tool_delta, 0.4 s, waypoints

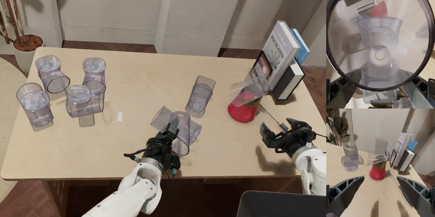R 464 683 538, -11 37 92, 97 -18 18, 85. L 123 735 538, 32 0 95, -32 94 10, 69. Camera 851, 11 77 63, 99 -14 0

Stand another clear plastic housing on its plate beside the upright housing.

R500500500 L571469554507508552459
